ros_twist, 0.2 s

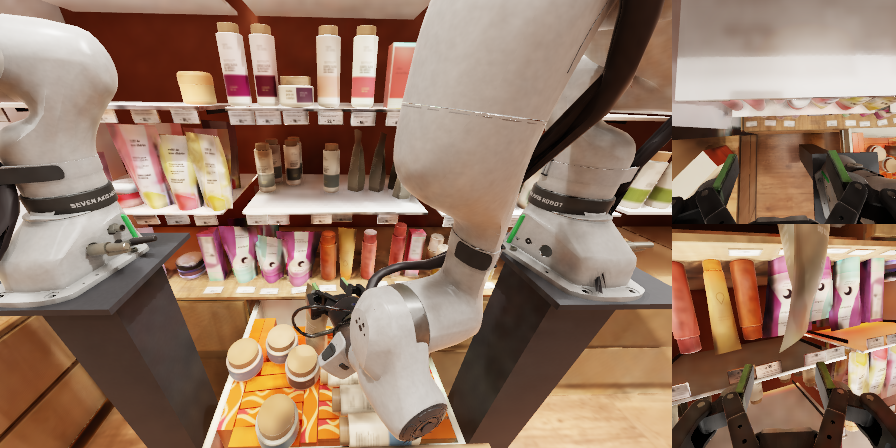R 23 -1 446, 92 33 -20, -32 94 7, 68. L 137 683 956, 49 -1 -87, 1 -100 2, 91. Camera -427 -3 851, 89 -3 -46, -2 -100 1

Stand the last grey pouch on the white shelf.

right_twist: {linear: {x: -0.086, y: -0.043, z: -0.100}, angular: {x: 0.04, y: 0.07, z: 0.30}}
right_gripper: {position: 0.068}
left_twist: {linear: {x: 0.000, y: 0.000, z: 0.000}, angular: {x: 0.00, y: 0.00, z: 0.00}}
left_gripper: {position: 0.091}
